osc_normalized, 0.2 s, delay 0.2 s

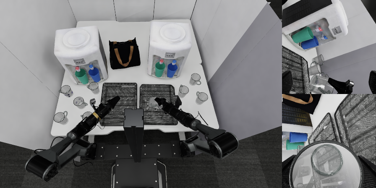R 257 -142 180, 69 55 -48, -23 -46 -86, 71. L 231 123 285, 71 -70 -6, -24 -33 91, 100. Camera -162 -4 1091, 47 -2 -88, -3 -100 1

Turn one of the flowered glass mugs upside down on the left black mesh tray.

[-0.173, 0.182, 0.132, 0.210, -0.042, 0.214, 0.41, -0.110, -0.096, -0.029, -0.120, 0.120, -0.166, -1.00]
